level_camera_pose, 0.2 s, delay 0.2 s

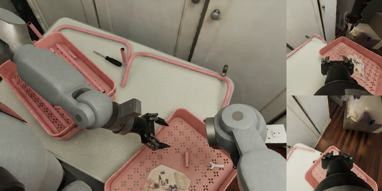R 287 675 138, 37 93 -2, -5 0 -100, 24. L 83 719 226, 71 70 -1, 3 -4 -100, 72. Camera 833, 0 89 46, 100 0 0
R572669284537593498495500400024 L521680307571570499503496400072

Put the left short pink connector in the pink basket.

R583650282537593499495501400025 L499674323566575507517494402072
